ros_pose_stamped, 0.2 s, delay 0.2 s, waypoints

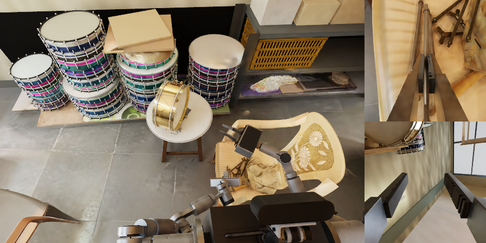R 508 -15 474, 56 83 1, -82 56 14, 43. L 401 -102 48, 39 -36 -85, -15 -93 33, 5. Camera -46 230 1328, 58 -4 -81, -7 -100 1
right_pose: {position: {x: 0.5083, y: -0.0148, z: 0.4735}, orientation: {x: -0.285, y: 0.643, z: 0.374, w: 0.604}}
right_gripper: {position: 0.0430}
left_pose: {position: {x: 0.4005, y: -0.1017, z: 0.0482}, orientation: {x: 0.960, y: -0.038, z: 0.212, w: 0.178}}
left_gripper: {position: 0.0048}

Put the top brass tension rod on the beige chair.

right_pose: {position: {x: 0.5069, y: -0.0138, z: 0.4702}, orientation: {x: -0.284, y: 0.646, z: 0.374, w: 0.601}}
right_gripper: {position: 0.0439}
left_pose: {position: {x: 0.4010, y: -0.1028, z: 0.0454}, orientation: {x: 0.960, y: -0.037, z: 0.213, w: 0.178}}
left_gripper: {position: 0.0000}
